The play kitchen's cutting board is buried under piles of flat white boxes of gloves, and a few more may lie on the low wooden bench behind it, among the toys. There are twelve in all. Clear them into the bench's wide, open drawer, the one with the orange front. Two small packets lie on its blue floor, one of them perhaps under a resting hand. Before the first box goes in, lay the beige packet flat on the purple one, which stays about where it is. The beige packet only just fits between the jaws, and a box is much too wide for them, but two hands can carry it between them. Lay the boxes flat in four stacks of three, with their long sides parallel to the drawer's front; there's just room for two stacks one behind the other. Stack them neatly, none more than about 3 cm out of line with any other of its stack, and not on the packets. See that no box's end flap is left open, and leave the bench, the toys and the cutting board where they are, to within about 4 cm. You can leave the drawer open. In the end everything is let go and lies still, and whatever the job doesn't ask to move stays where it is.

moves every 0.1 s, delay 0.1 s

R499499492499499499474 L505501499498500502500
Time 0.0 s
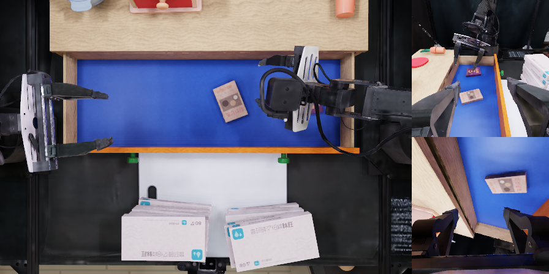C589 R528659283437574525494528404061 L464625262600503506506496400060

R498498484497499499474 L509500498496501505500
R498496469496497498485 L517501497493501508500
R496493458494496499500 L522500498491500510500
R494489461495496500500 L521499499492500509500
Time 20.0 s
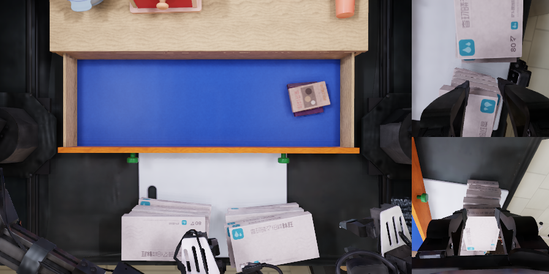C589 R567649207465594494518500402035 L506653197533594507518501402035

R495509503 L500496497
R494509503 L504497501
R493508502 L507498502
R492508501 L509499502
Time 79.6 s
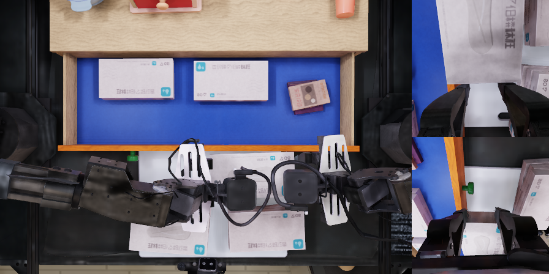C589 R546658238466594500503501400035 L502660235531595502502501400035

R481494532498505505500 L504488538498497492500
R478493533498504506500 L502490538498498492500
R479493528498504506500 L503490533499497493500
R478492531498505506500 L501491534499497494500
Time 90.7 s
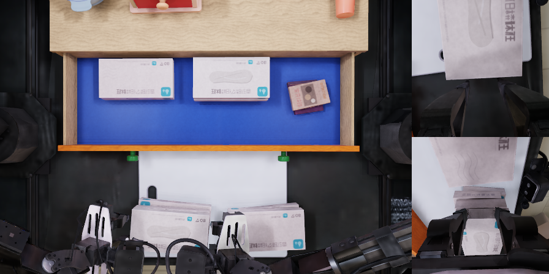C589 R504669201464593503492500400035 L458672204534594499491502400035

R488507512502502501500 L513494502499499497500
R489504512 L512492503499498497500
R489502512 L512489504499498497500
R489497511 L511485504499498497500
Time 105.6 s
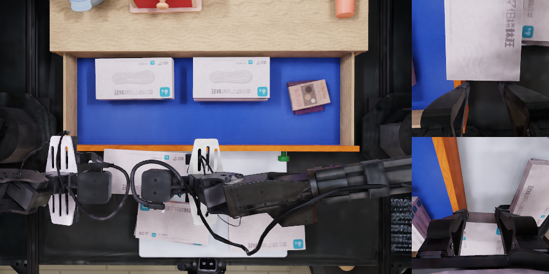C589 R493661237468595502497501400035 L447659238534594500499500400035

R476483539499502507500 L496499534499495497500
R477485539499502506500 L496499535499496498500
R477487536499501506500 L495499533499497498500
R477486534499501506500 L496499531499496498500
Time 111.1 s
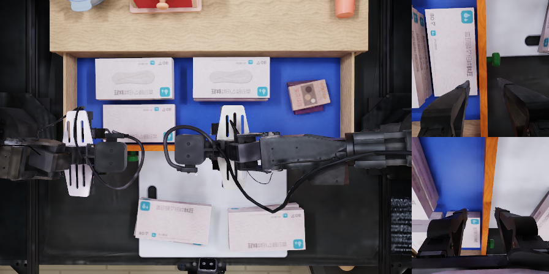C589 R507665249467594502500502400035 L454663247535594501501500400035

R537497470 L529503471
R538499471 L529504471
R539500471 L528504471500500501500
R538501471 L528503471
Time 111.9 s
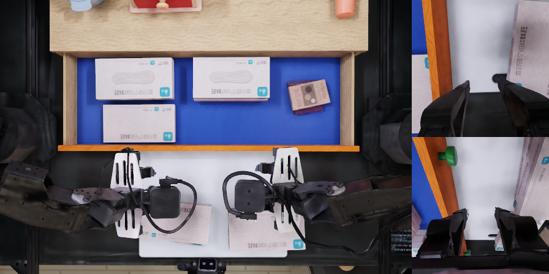C589 R529665231466594501500501400035 L474665229534594501502501400035

R531505480 L522504477
R538505474500498499500 L526505472
R528505481500497499500 L516503479
R528505484 L517502480
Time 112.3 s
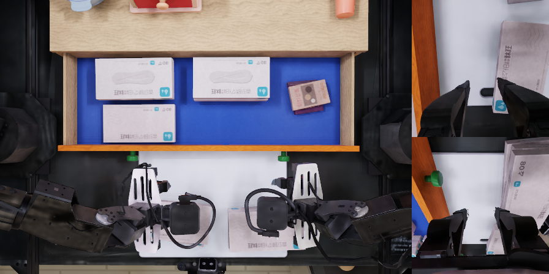C589 R538665223465594500502501400035 L482666222534594501503501400035

R532506483 L521503477
R538506476 L526503472
R528506483501497499500 L516502479
R528506484502497499500 L517502479
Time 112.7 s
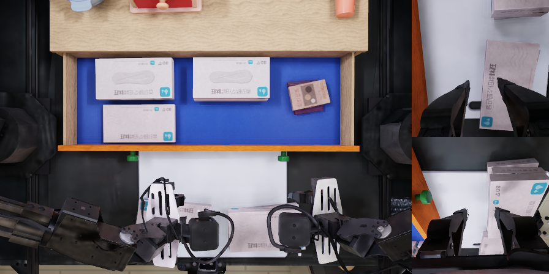C589 R546666217465594499501500400035 L489667216534594502503501400035

R531507484 L521502476500499500500
R537507479 L524502473
R528506485 L516501479
R524506489 L513500481
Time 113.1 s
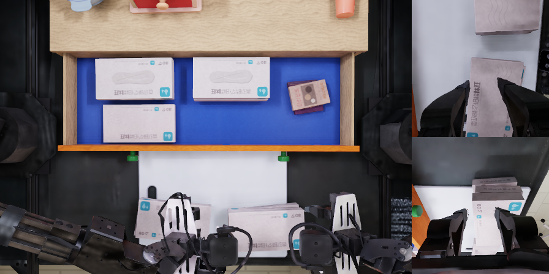C589 R556667209465594499503500400035 L497668208534594502503501400035

R522506492 L513499482
R522506491 L513500483
R519505492 L510499485
R517505495 L508498487
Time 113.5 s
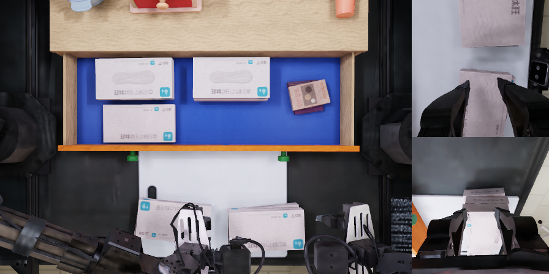C589 R562667204465594499503500400035 L502669203533594502503501400035

R513505498 L505498489
R506506501 L504499493
R500507503 L506498495
R497508504 L506500496
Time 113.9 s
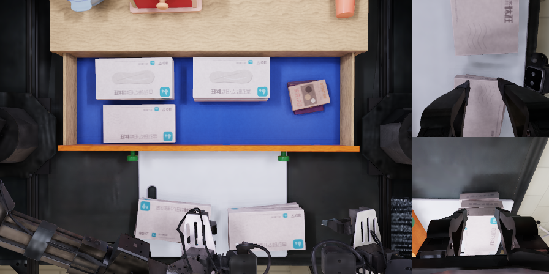C589 R565667202465594498503499400035 L505669201533594502503501400035

R495509503 L507500496
R494509503 L507500497
R497507503 L505498499
R499505502 L503497500
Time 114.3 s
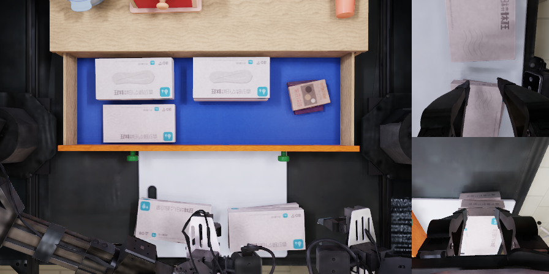C589 R563669203465594499503500400035 L507671200533594502503501400035

R500504501 L501496500
R500503502 L500497500
R500503501 L500497500
R500503501 L500497500
R500503501 L500497500
L501497500
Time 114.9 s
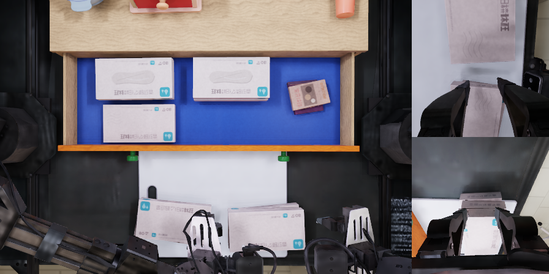C589 R563670203465594500504501400035 L507671200533594502503501400035

L500497500
L500497500
L500497500
L500497500
L500498500
hold
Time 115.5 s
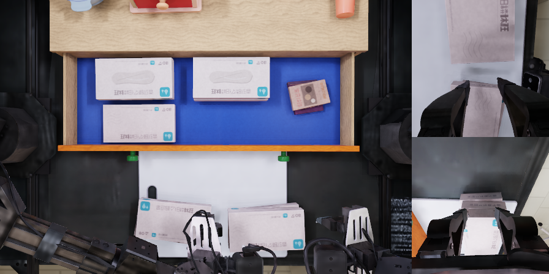C589 R563670203466594500504501400035 L508670200534594502503501400035

hold
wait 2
R499509503 L505507499
R497518505501499499500 L511514499499500499500
R496523506 L512520500
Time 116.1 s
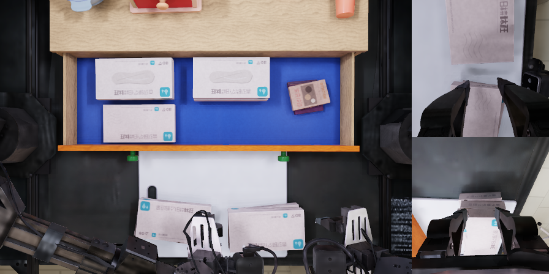C589 R562671203465594499504501400035 L508670200534594502503500400035

R495522506 L510523500
R495513502 L506518499
R494506500499501500500 L504513498501502501500
R490502500 L508509505501501500500
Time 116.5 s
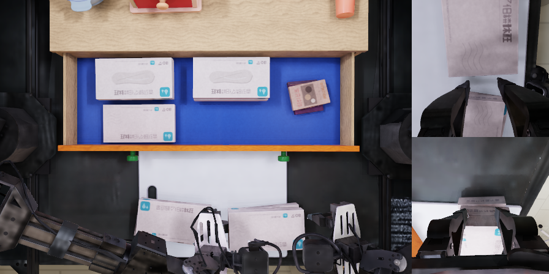C589 R560677203466594500505501400035 L511675200535594501503500400035

R485500500499501502500 L513507509501499499500
R486497500 L514505511
R488496501499501503500 L514503513501498498500
R488493501499502503500 L513500512501498498500
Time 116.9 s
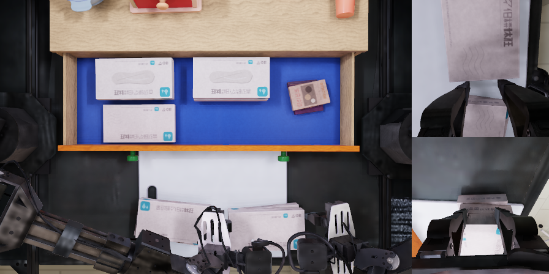C589 R558677203466594500505501400035 L513675200535594501502500400035

R489491502499502503500 L512498513501498498500
R489487502499502503500 L513493512501497498500
R489483502498503503500 L514488512500497497500
R488475504497504503500 L514481515500497497500
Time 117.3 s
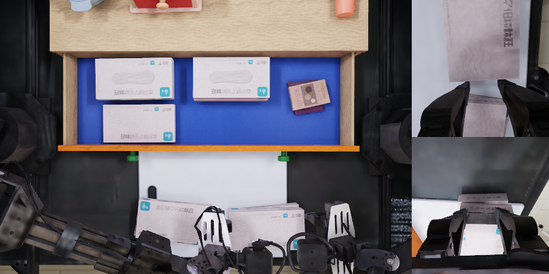C589 R558677204466594500505502400035 L513674201535594502502501400035

R485468507497505504500 L513474518499497496500
R482467519497506503500 L507472530499497496500
R480469531497506503500 L503472541500496497500
R481475529497506503500 L504480539500496497500
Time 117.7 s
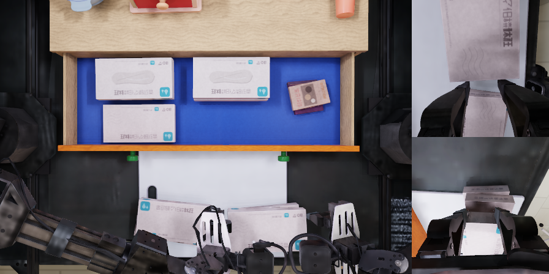C589 R557670206466594500505502400035 L512669203534594501502500400035

R480479533498507503500 L503484542500497497500
R480482539499506503500 L502484547500497496500
R482485534499506503500 L504485541499497496500
R482485536499506503500 L504486542499497495500
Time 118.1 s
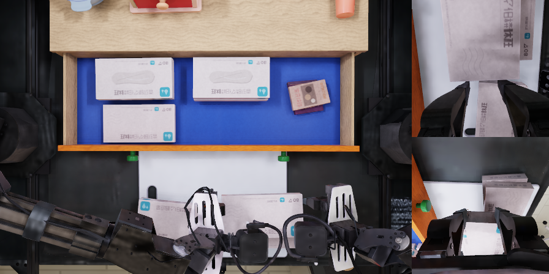C589 R553665216466594501503502400035 L508664213533594501502501400035

R481483539498505504500 L503485546500497495500
R483485534498505504500 L505487540500497495500
R481485535498506504500 L504488541499497495500
R478483538498505505500 L502489543499498495500
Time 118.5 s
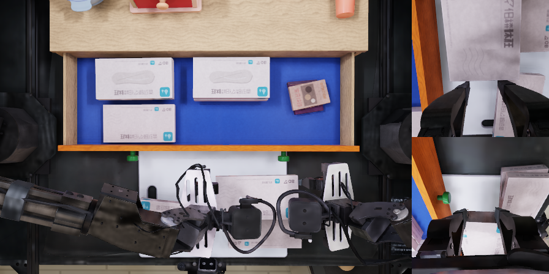C589 R550662225466594501502501400035 L505661223533594501501501400035

R480485532498505505500 L504490537499497495500
R478483533498505506500 L503492539500497495500
R474482535497504507500 L501492540499498495500
R475482528497505508500 L502493534499497495500
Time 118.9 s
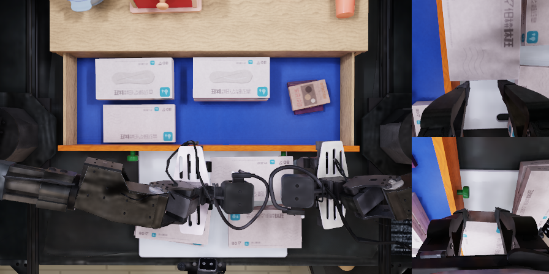C589 R547661236467595501501502400035 L502659234534594501501501400035

R475484530497505508500 L501494534499497495500
R474485533497503507500 L499496536499498495500
R476486528498504507500 L501496529499498495500
R476488529498505506500 L500498531499498496500
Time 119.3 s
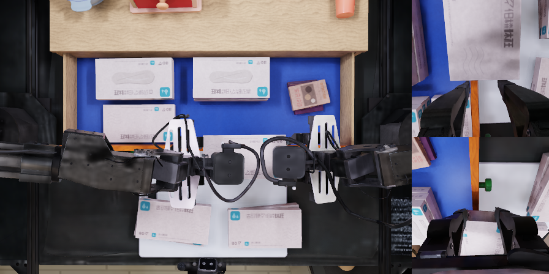C589 R543660247467594501500501400035 L498658245534594501501500400035

R475488527498502506500 L500498529499499496500
R477488526498503506500 L501498526499499496500
R478491523499503506500 L502500523499499496500
R479492518499501507500 L503502517499500496500
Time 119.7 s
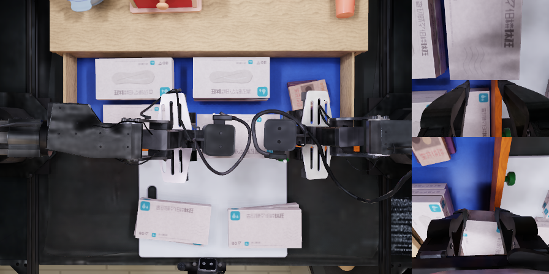C589 R540660256467594501499501400035 L495658255534594501501500400035

R480493516499501507500 L503503515500500496500
R481492513499501507500 L504504512500500496500
R482491508499501506500 L505503508499500497500
R485493504499501505500 L507504503
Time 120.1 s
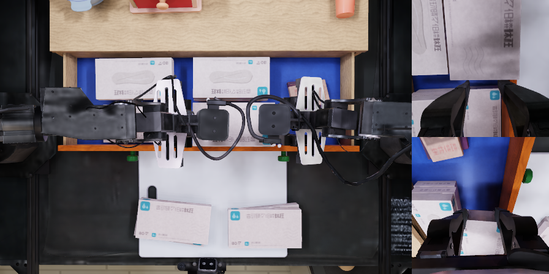C589 R538661262467594501500501400035 L493660261535594501500501400035

R487494500499500505500 L507505500
R489496499499500505500 L508507498499500498500
R490498498499500505500 L507508499
R492500498499500504500 L508509499500501498500
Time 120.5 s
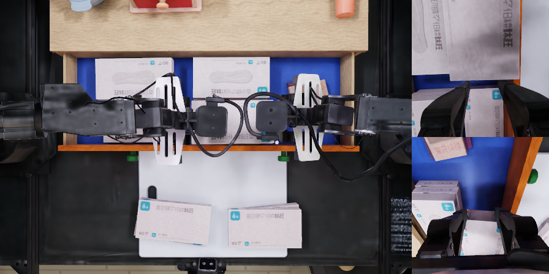C589 R537662263467594501500502400035 L492661262535594500500500400035

R492499497499501504500 L508508499
R492497497499501504500 L509507499
R492496497499501504500 L508506498
R492495497498501504500 L508505498
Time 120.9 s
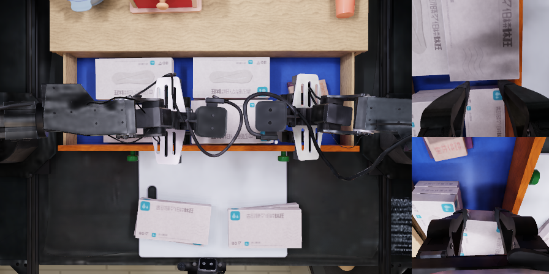C589 R537663264467594502501502400035 L492662262535594500499501400035

R492495497499501504500 L508505498
R492496497499501504500 L508505498
R492495497499500504500 L509504498
R492495497498501504500 L509504498
R492496497499501504500 L508505498
R492495497499501504500 L508505498
R492495497499501504500 L508505498
R492495496499500504500 L509504498
R492495497499501504500 L509504498
R492495496498501504500 L508505498
R492504496499501504500 L508513499
R492512497499501504500 L508520500
R493524496499502504500 L507532500
R493532496499502504500 L507540500
R493522497499502504500 L507530500
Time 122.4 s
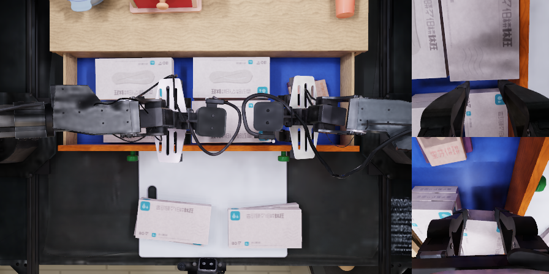C589 R537668264467594502500502400035 L492667262535594500498501400035

R493522496499501504500 L506530499
R493526496499501504500 L506535499499500499500
R494525496499501503500 L506534499
R494519496499501504500 L505528498
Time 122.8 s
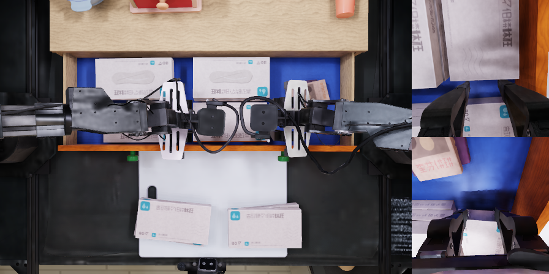C589 R537680264467594502500502400035 L493679262534594500498501400035

R494510496499501504500 L505519498
R493504496499501504500 L505513498
R500504497499501501500 L499512499500500501500
R507506497498501499500 L493514499499500503500
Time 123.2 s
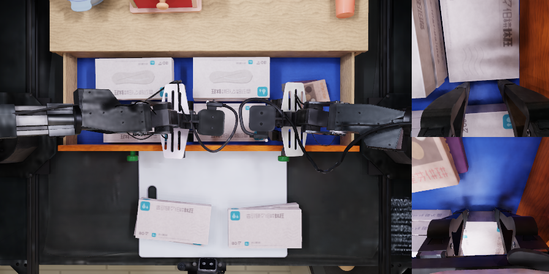C589 R537685264466594502499502400035 L492684262534594500498500400035

R512504497 L488511499
R517501497 L484507500500500502500
R510486498499500500500 L489493498
R502472499500498501500 L496480498500499501500
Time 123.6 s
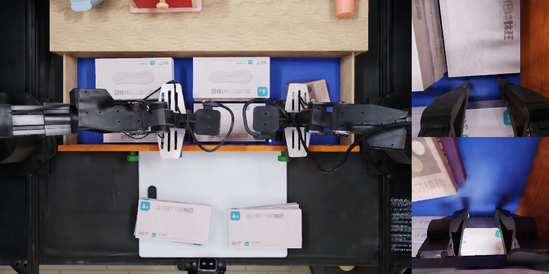C589 R540686263467594501499501400035 L491684262534594499498500400035

R499456496501498502500 L499466493
R499444493501498502500 L503454490
R506453481 L505463477
R511467468 L507476466
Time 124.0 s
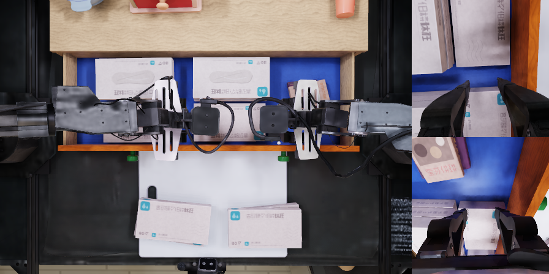C589 R541672262468595502501502400035 L490670262534594500500501400035

R514478463 L507486460
R514486461 L508493459
R516493461499500501500 L509500458500500501500
R519499459 L510505457
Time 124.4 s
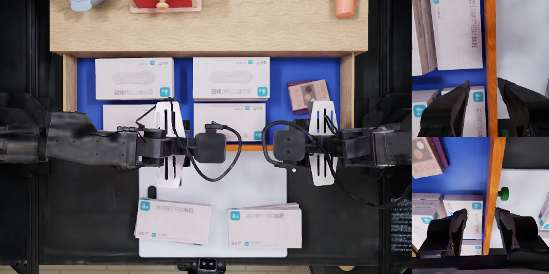C589 R545665251466594502501502400035 L493663250535594500500500400035

R514500473 L506508470
R515503473 L506510470
R517504470 L507511468
R520506461 L508513460
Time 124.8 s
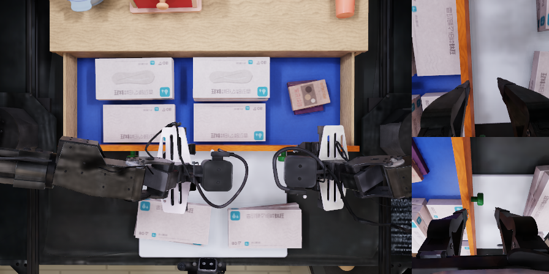C589 R549664241466594502500502400035 L495663240535594500500500400035

R516505472 L506511468
R515507474 L506514468
R516510472 L507515467501499502500
R520513464 L507518460
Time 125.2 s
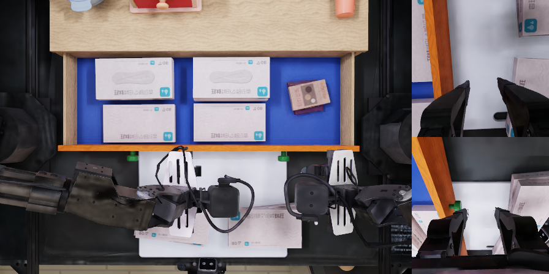C589 R553665230465594501500501400035 L498664230535594500500500400035

R516511474 L504514468
R516511476 L505515469
R516512473 L507516467
R519513466 L507518462
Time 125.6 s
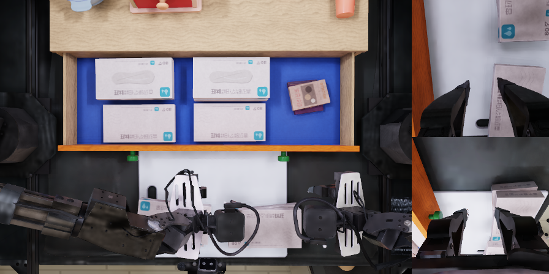C589 R558669218465594501500501400035 L501667218535594501502500400035

R514509473 L504515468
R510506477 L503514473
R509506479 L504513477
R509505478 L503514478
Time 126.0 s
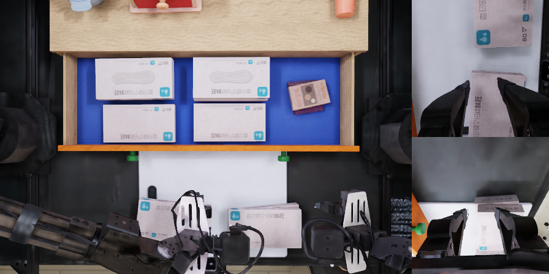C589 R563673210466594501500502400035 L503670208535594501501500400035

R508504480 L502513478
R506503484 L501512482
R505502489 L500510486
R500501493 L502509491
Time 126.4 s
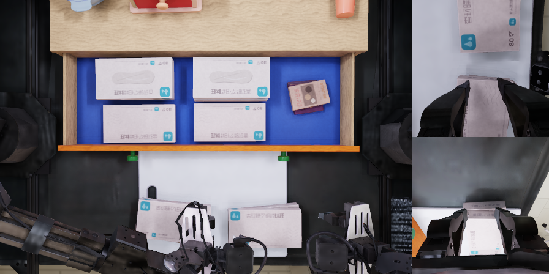C589 R565674204466594501501502400035 L504672203535594501501500400035

R496502495 L505509495
R494502496 L506510496
R492502498 L506510496
R491501499 L507510497
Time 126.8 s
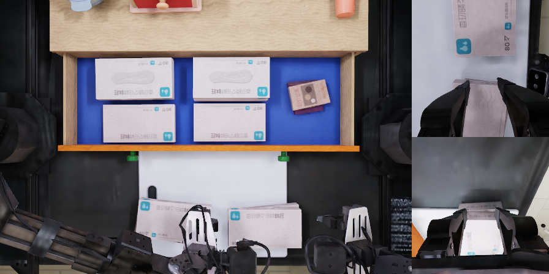C589 R565675202466594501501502400035 L506673201535594501501500400035

R493500500 L504509498
R497499499 L502508500
L501507501
L500507500
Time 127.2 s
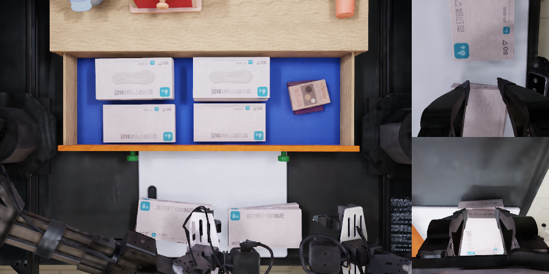C589 R563676203466594501501501400035 L507674201535594501501500400035

L500507500
L500507499
L500506500
L500503499
hold
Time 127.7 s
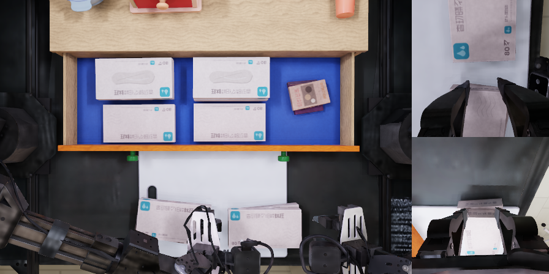C589 R563675202466594501501501400035 L507675201534594501501501400035

hold
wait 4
R497508499 L506506499499500499500
R494515497 L512513498
R493519499 L512517498499501499500
